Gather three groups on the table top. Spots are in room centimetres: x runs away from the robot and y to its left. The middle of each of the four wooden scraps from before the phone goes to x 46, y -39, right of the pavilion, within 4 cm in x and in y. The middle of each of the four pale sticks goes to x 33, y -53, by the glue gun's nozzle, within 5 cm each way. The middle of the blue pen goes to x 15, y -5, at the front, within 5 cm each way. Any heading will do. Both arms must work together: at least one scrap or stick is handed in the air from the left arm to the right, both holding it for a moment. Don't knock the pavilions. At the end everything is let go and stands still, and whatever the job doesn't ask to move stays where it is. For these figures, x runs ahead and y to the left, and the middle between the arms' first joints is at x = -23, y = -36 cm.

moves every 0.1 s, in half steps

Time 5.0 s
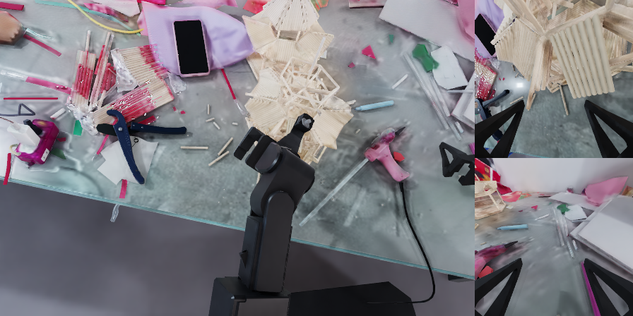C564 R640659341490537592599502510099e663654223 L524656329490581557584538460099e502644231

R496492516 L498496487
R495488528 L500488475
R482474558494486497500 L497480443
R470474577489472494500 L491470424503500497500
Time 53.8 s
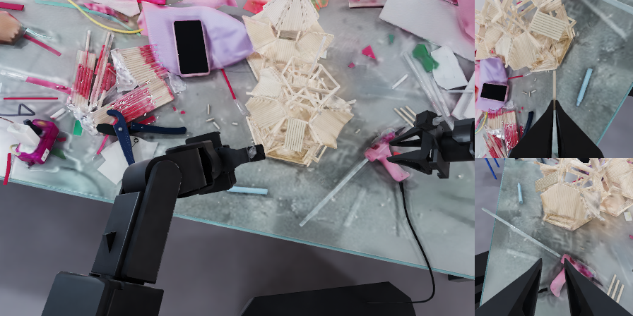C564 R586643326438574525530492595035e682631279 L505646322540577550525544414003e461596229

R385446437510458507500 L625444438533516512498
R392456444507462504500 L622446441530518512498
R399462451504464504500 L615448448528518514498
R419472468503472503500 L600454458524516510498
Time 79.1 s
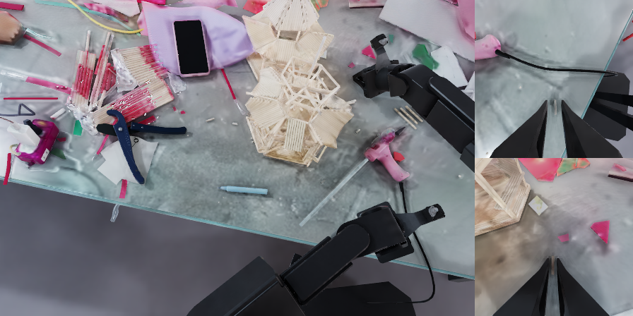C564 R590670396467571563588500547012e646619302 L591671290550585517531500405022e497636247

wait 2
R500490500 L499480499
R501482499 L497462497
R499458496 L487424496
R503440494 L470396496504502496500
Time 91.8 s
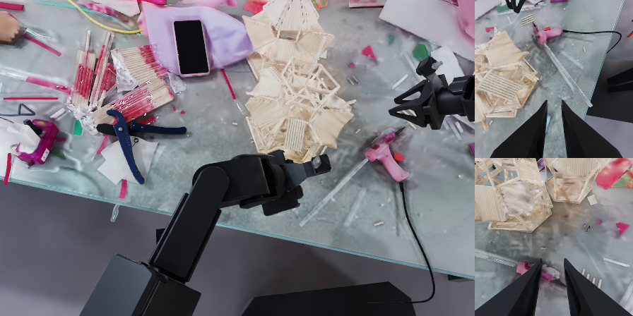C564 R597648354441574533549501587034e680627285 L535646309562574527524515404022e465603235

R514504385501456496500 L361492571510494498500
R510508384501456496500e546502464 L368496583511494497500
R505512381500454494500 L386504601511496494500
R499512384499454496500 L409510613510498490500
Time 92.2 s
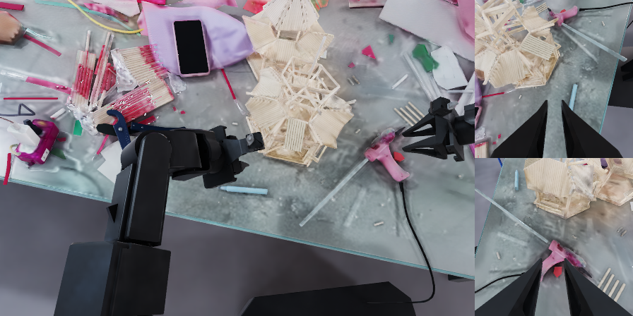C564 R598648332435575512517500599034e689627280 L511648324563572530520523405022e466600241

R498514385500454494500 L445514622510500484500
R496518384500454494500 L454516623511500486500
R489522383499454496500 L467526602506502491500
R488526387500456494500 L471538581500504497500
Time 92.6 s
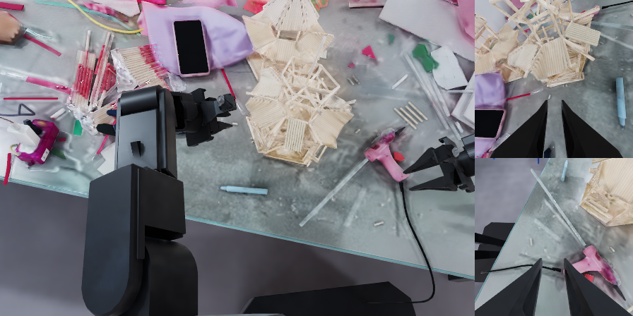C564 R597652310438578491484499599034e691626278 L504650348571562534517531406022e474597262

R481536405500466497500 L484552557499502499500
R474546424499476499500 L492556543
R468550447499488499500 L506558525496498499500
R463546464497494500500 L514560517
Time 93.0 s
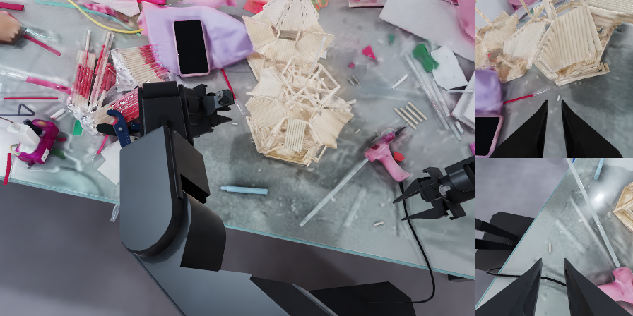C564 R593659299441579484470498595034e689629277 L505658356572561533516531406022e482594275

R474536478 L513544510
R486534489 L509530503
R494524492 L499516499
R500516492 L497512494
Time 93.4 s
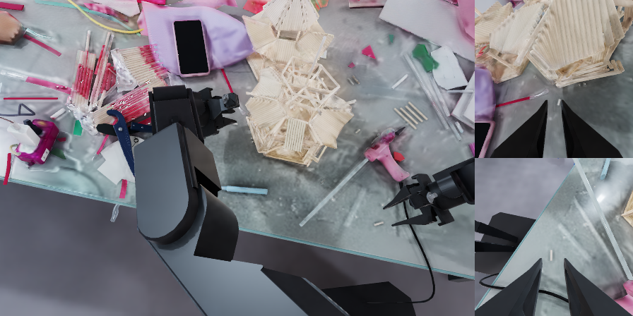C564 R589662297441579482469498595034e686632275 L508664358572561533517531406022e486596279

R501512493 L497508494
R501512493 L499506496
R501512493 L500506497
R501512493 L499506496
R501510496 L500506497
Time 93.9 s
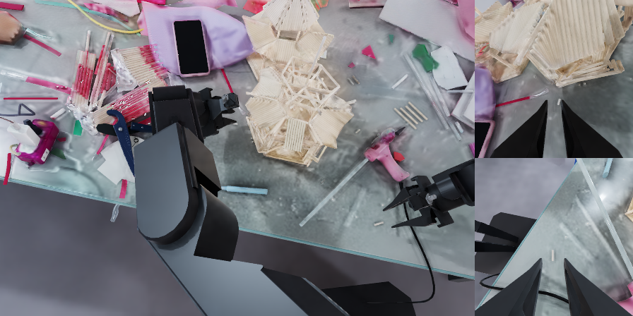C564 R590664296441579482469499595034e686632275 L508664358572561533517531406022e486596279

R499504499 L500506497
L500506497
L500506497
L500504497
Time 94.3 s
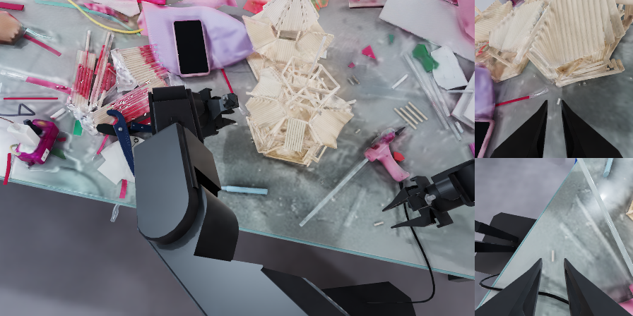C564 R589664296441579482469499595034e685632275 L507664357572561533517530406022e486596279

L500504497
hold
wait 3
R493514496 L510512501
R484528493 L518524501
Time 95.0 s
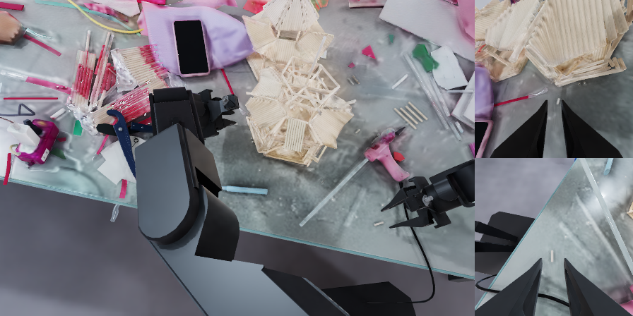C564 R589666296442579483469499595034e685633274 L508666357571562533517531406022e487597279

R484528490 L518528501
R491520494 L510522504
R500516503 L499516501
R501516501 L497510500
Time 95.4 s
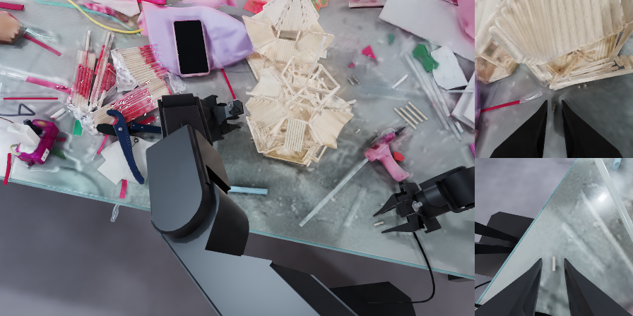C564 R587670295442579482469499595034e683635273 L511670357572561532517530406022e490598281

R501516501 L499510499
R501514501 L500514497
R501512501 L500514497
R500510500 L500514494
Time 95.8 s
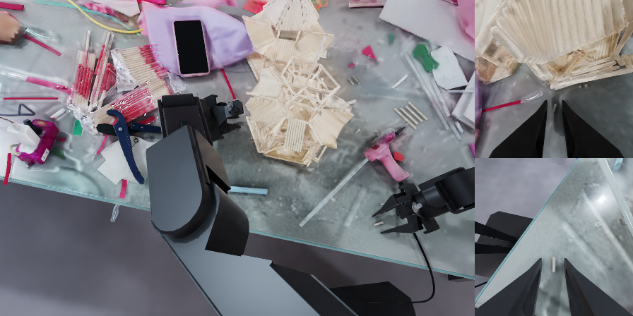C564 R587671295441578482468498595035e682636272 L510670358572561533517531406023e490598281

R500510500 L500514494
R500510500 L500514494
R500510500 L500514494
R500510500 L500514494
R500510500497502500466 L500514494499498501477
R500510500497502500466 L500514494499498501477
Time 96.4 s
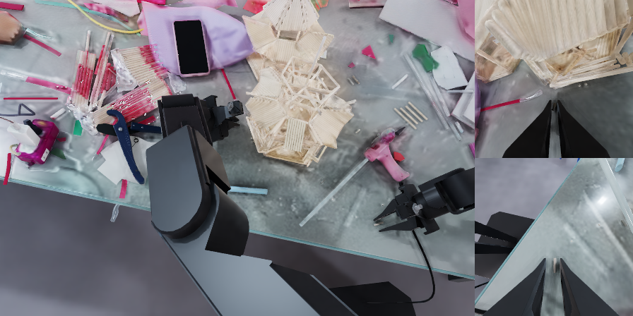C564 R587671295440578481467498594022e682636272 L510670357572562533517530406009e490599281

R501510504497502497479 L500510494500500500491
R503510508 L503508491
R503510508 L503508491
R503510508 L503508491
R503494508 L500500494
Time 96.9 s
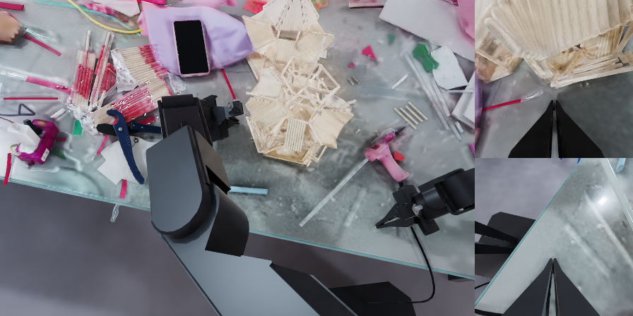C564 R587671294440578480468499595003e682636272 L510671358571561534517531407004e490599281

R503480508 L500492494
R507460507 L494478494
R509440506 L493462499
R516444513509496503498 L482458502
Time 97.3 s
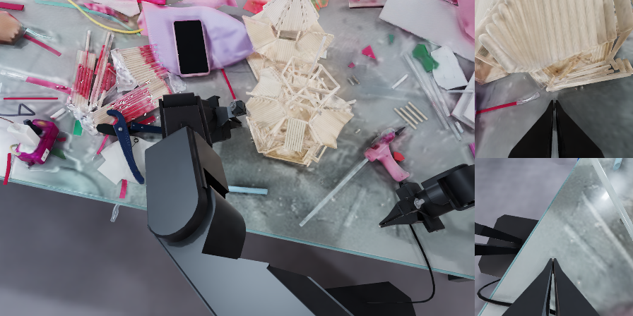C564 R587668294442579478470504595003e683635273 L511670356572563531516528405004e489599280

R520458514510496504498 L479456507506500500498
R514474506506498503498 L489462511507500499498
R507478504 L493468513507500499498
R501478501504496504498 L494470514507500499498
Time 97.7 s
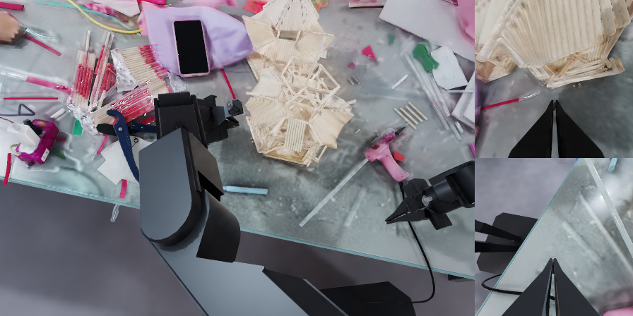C564 R590665295443579480470502595003e685633274 L510668355571563531517527405004e487598278

R501478501503496506498 L493472513507500499498
R501478504504498504498 L492472511506500500498
R501486504 L492474511
R501490501 L493474513506500500498
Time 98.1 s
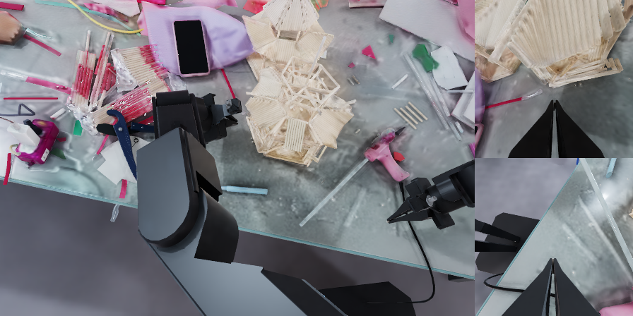C564 R590663295442579480469501595003e686632275 L509666356571563532517529406003e486597278

R501496501 L499482510
R500496503 L501492504
hold
hold
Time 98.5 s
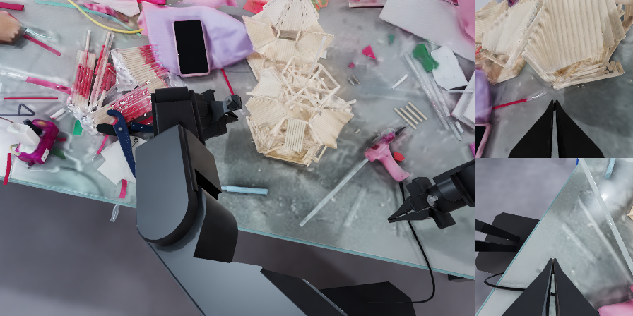C564 R590663295442579480468500595003e686632275 L509665357572562532516530406003e485596278

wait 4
R510488504 L487484496
R518476507 L477468495
R537462534501508499498 L467448482
R544452552500516500498 L467434471500498500498
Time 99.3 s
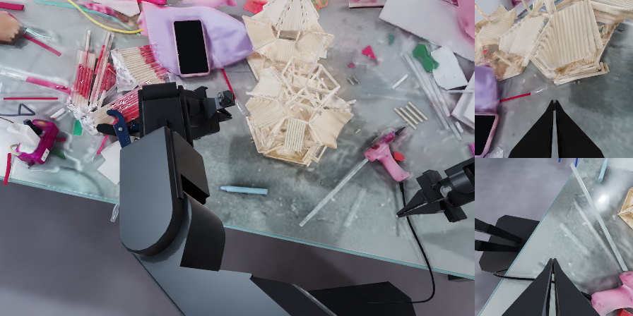C564 R594656298440578481471502596003e689629276 L504658354571562533518529406003e480594273

R539460586504532501498 L490440445499498501498
R526474607503544503498 L509458428496496501498
R517488614500548503498 L537478394494500500498
R515498624499552501498 L547482378492498500498
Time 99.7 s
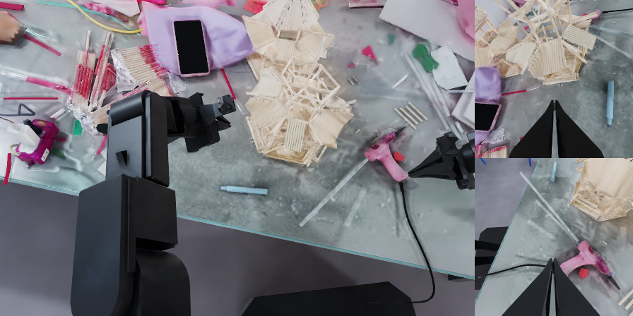C564 R599650319436576502502499600003e692626277 L505648339569564534525524406003e470598254

R503500623497552503498 L561480375492498503498
R495502619497550503498 L571482385493496504498
R490506616499550504498 L594496399492500506498
R488510617499552504498 L608508401487502504498e484492448
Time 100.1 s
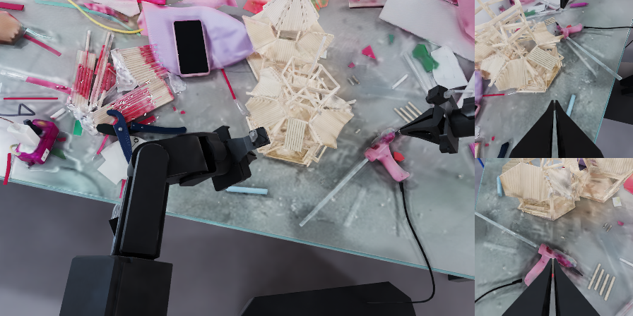C564 R598648344439574527539498592003e684628281 L519643320565567535532518407003e465603235

R478516613496550504498 L628520418489506503498
R471520612499550504498 L639526424487508502498
R464524611499550504498 L645526435487506499498
R460530606496548504498 L658524439489508494498
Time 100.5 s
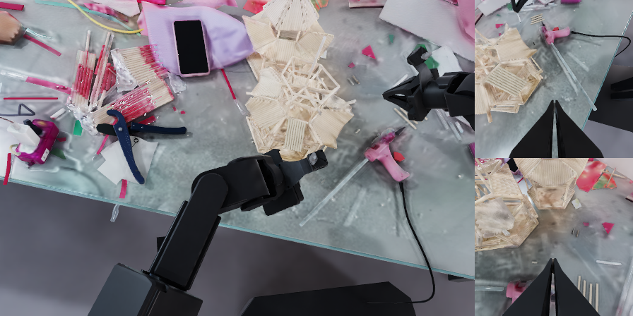C564 R593648368450570550570498571003e669630287 L541647309561573532533513407003e467608233

R459538605496546501498 L661524436487508493498
R460544604496546501498 L654522438486508494498
R467570582493534499498 L654520441487508493498
R471592561491520497498 L652522445490506493498
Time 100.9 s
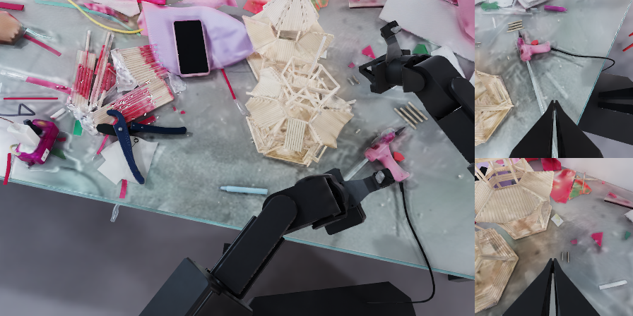C564 R583652388462566564586501550003e650626296 L568651301561575526533505406002e479622239

R492600537490510493498 L634544455491504494499
R503596517489504492498 L616562465491506494499e591580505
R504574507493502493498 L576574482490504496499
R500560500493502493498 L548582497490498499499
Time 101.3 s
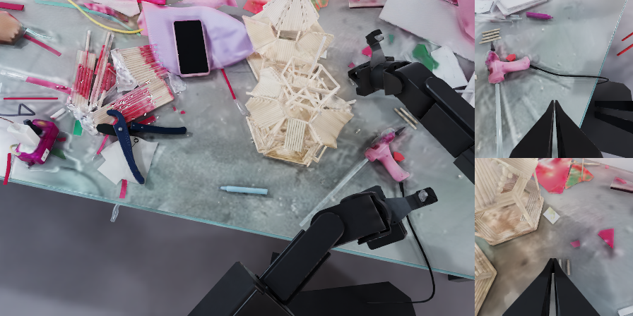C564 R583665394465568564589501546003e644622299 L587660297564573523531503405002e493635241

R494544494494500494498 L520574503492498503499
R496538493496498496498 L517560494492500500499
R500532494 L514546494
R501530493497500494498 L513540490494500500499
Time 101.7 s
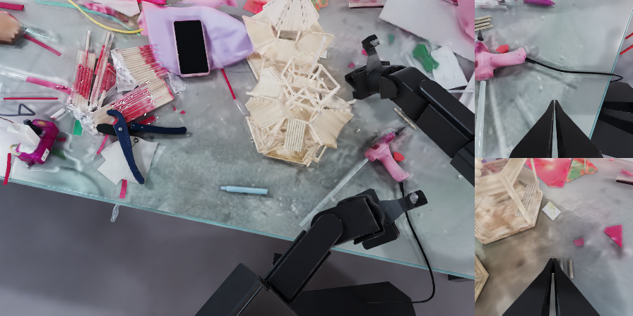C564 R583669394466569564589501546003e642621300 L588667298564574523531503405002e495637241

R499522493497500494498 L510530490
R494518492 L511524489493500499499
R496516493 L513518490494500500499
R497516494 L511520491
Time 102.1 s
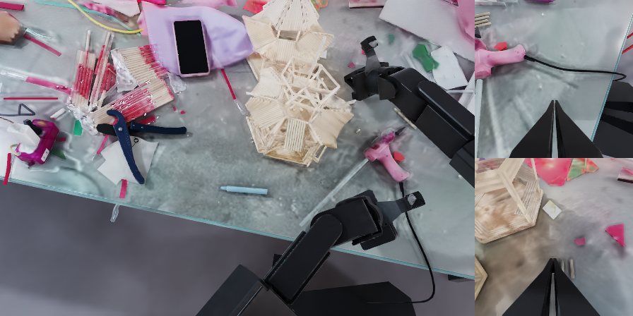C564 R583669394466569564589501546003e642621300 L587668298563574523531503405002e495637240

R497516494 L514518489
R497510494 L514518489
R499506496 L508514491
L503508497
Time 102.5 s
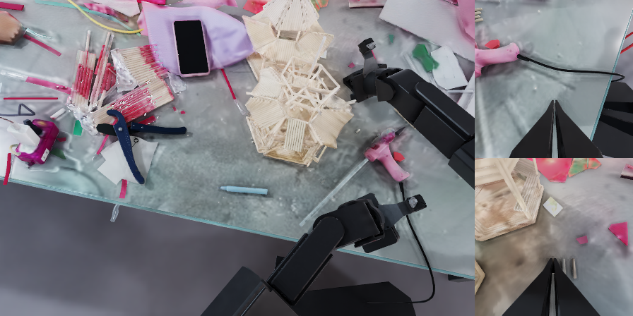C564 R583671393467570563588500547003e641621300 L589670296564574521531501405002e496638240

hold
hold
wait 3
R500500500500498500514 L500500500500500500521
R500500500500500500510 L500500500500500500521
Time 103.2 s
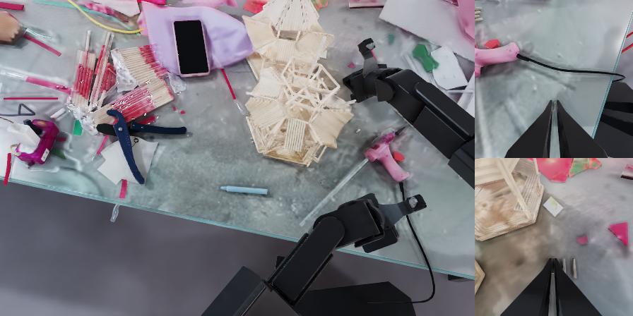C564 R582671393467570563588500547005e641621300 L589671296564574521531501405007e496638240

R503502500500500500507 L500500500500500500515
hold
hold
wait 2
R503490500 L500488500
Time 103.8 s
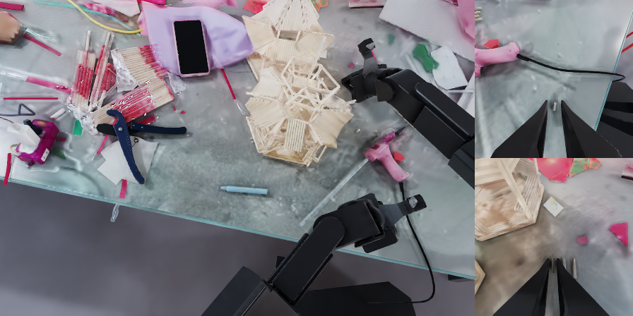C564 R582671393467571563588500547012e642621300 L589671296563575521531501405021e496638240

R501478499 L497474500
R501448496 L493446499
R506424491 L486420497
R515414467504492504524 L460402503508500497500
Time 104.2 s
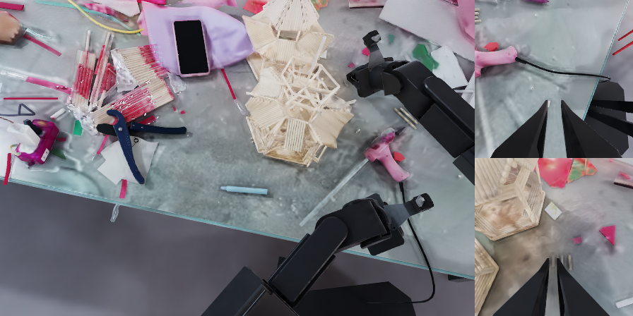C564 R584663391468573561588499548017e646623298 L589664293564575517531496405021e495637240

R524410447504486504524 L432400509510498498500
R535426419506470506514 L404422524511496503500
R536442395504454504500 L397442525509496503500
R548460388504452501500 L387460529507494504500
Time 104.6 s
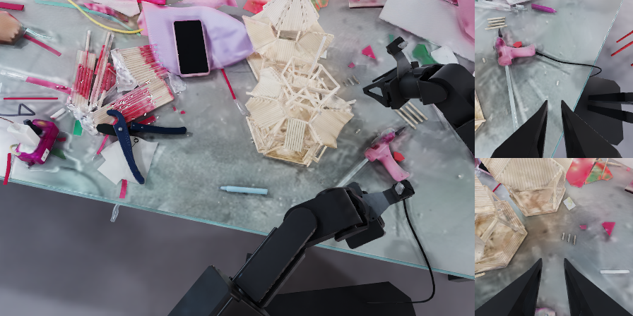C564 R590653372453574549573501569034e663629290 L572653295564574519533497406021e482627237

R547466386504450501500 L386464531507494504500
R537470382503448500500 L384470532506492506500
R533474381504448499500 L382474535504490507500
R523484377503448497500 L380476534503490506500
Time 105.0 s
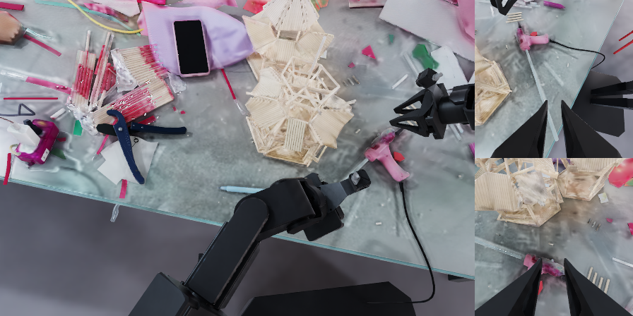C564 R597650348439574527542501591034e681629282 L553648298563574522535498406021e471614231

R514494371501446496500 L377474537503490506500e457436472
R502502367501444496500 L377472537503490506500e464440473
R497506368501446496500 L379474538504488504500
R492508366501446496500 L382476532501488504500
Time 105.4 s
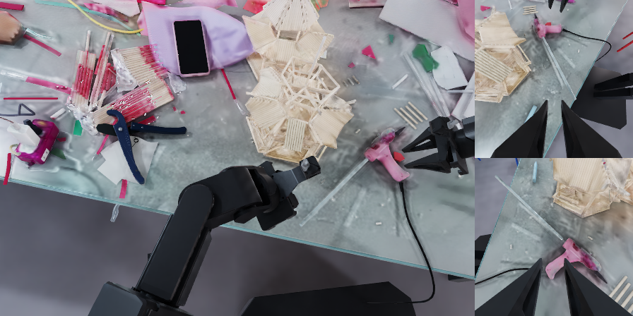C564 R598651323436577502504500600034e690627278 L532646302562575523537498407021e464604227

R489510366501446496500 L382474532501488507500
R480522380501452499500 L391470534503490506500
R474534393501460499500 L403468531504490504500
R468546424500476497500 L420472528504490504500
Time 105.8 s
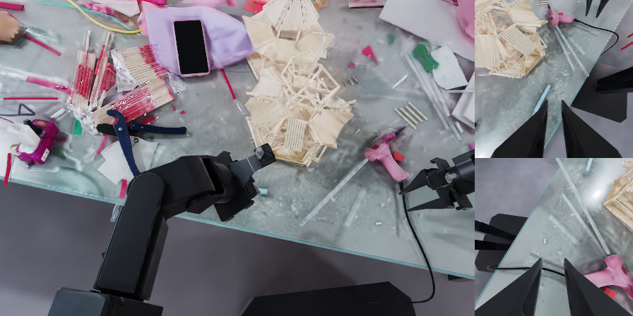C564 R596657304441579486476499597034e691627277 L517644305560576525541498409021e461597225

R456544445499486501500 L431474522503492503500
R463532469499492504500 L448474519504494501500
R479528485 L458476517504494501500
R493518496 L473478513
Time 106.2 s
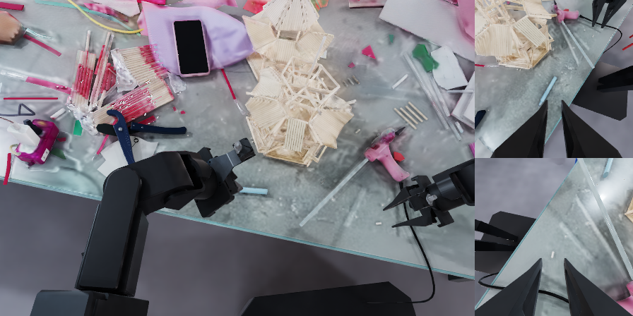C564 R590664297442579482469498595034e685633275 L508643307559577526543498410021e460594225

R496506496 L482478513506498503500
R496502496 L487478510
R497502497 L487478510
R497502497 L487476510
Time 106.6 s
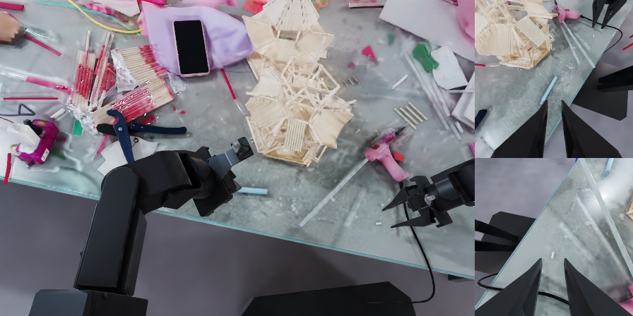C564 R590664297442579482469499595034e685633274 L508642307559576526543498410021e460594225

R497502494 L487476510
R499500496 L489484506
L496492501
hold
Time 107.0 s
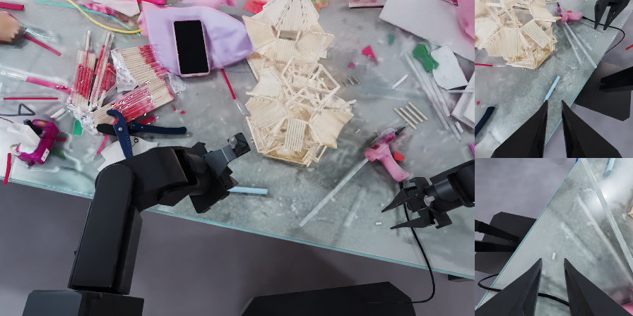C564 R589665296442579481469499595034e685634273 L506640308558577528544500410021e460593225

hold
R490510499500526500500
R483522497500550500500
R481516473497528506500
R484504479499502507500
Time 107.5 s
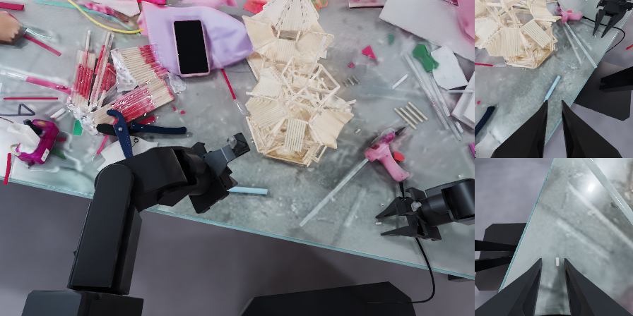C564 R588671294440579492491503600035e684640263 L506640308558577528544500410021e460593225

R494500506
R499508510
R502514510
R501516507
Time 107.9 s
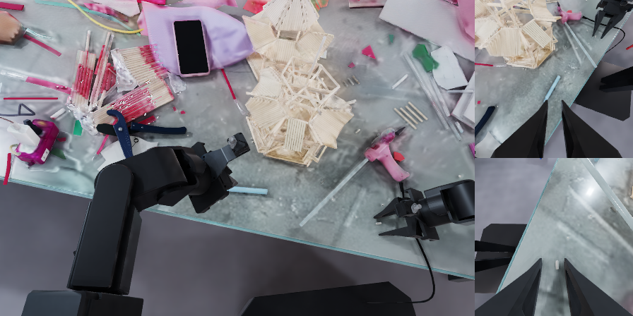C564 R587671294438578493489500599035e684640263 L506640308558577528544500410021e460593225

R501514507
R503514508
R503512508
R503514508
R503512508
R503512508
R503512508500504497465
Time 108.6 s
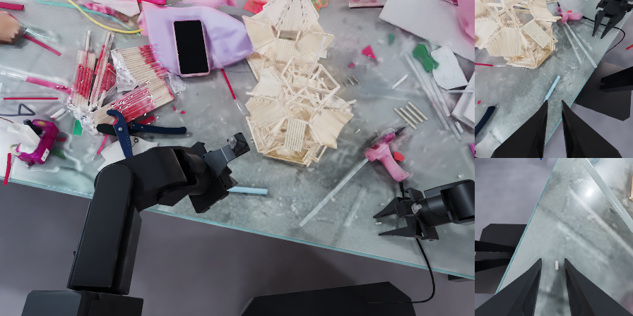C564 R587671294437578493488499599035e684640263 L506640308558577528544500410021e460593225

R503512508500504497465
R504510507501502496479
R507506507
R507506504
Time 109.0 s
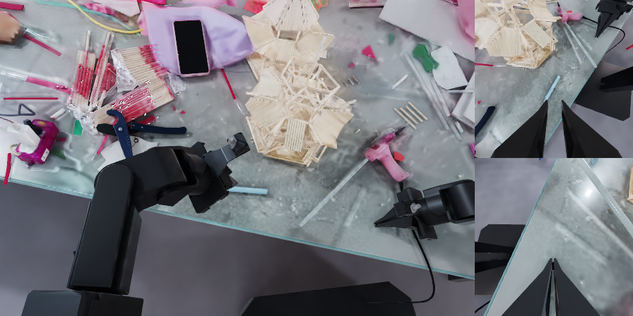C564 R586671295437577494489499599003e683640263 L506640308558577528544500410021e460593225

R509506503
R509488503
R509468503
R524438496
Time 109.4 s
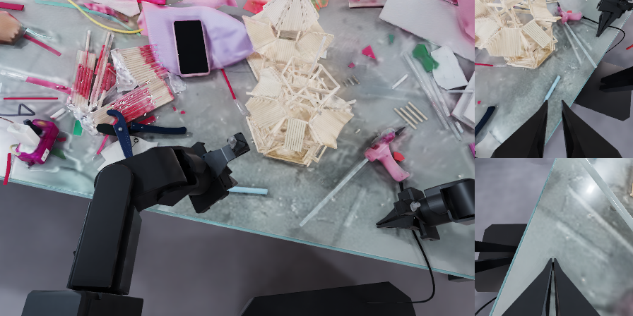C564 R587669293439579492490503599003e685640263 L506640308558577528544500410021e460593225

R539412488
R576408496507504501498
R598412506509508503498
R588440556510520501498
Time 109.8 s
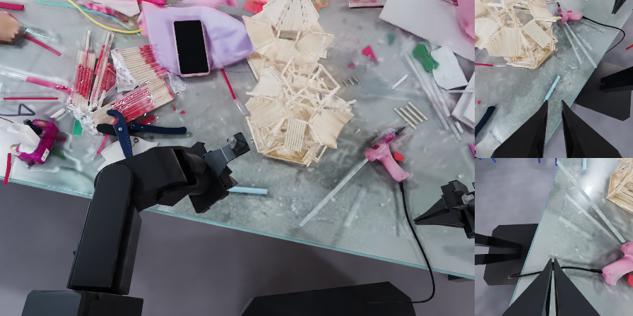C564 R601654294438578496495502600003e696633262 L506640308558577528544500410021e460593225

R562462600507530501498e547454518
R537476623503536506498e514470531
R544486641503538500498
R545490642503540500498
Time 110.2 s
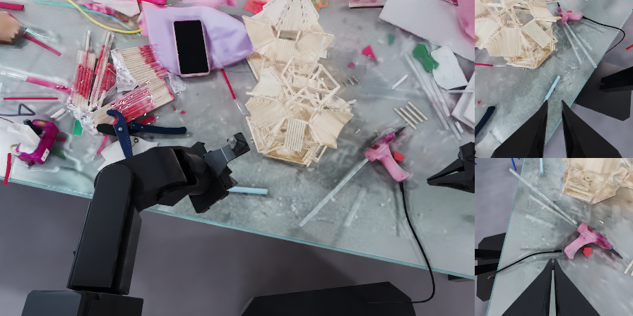C564 R609650316437576512519501598003e700628265 L506640308558577528544500410021e460593225

R538490641503540500498
R521488641503542503498
R507490641503542506498
R489494637503542506498
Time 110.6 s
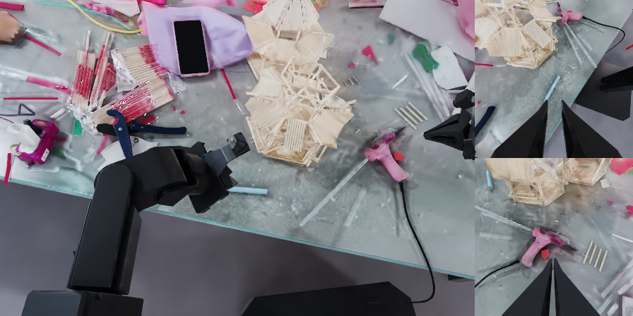C564 R612650343442575532548500588003e693628273 L506640308558577528544500410021e460593225

R477498635503542503498
R455498626503540506498
R445502622503540506498
R435508615501540504498
